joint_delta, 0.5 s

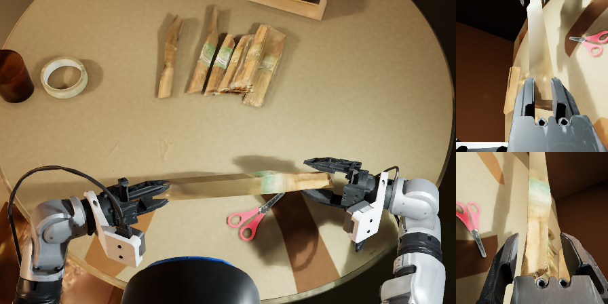R joints -26 -51 17 45 35 -76 76, 281 -171 166, 32 92 -24, 55 2 84, 52. L joints -8 36 6 -22 4 -23 -66, 253 62 177, 40 -88 -25, -53 0 -85, 17. Camera -3 3 851, 43 -5 -90, -2 -100 5

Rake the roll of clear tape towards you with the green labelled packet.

R505501500498495498492524 L501500500500500505500483
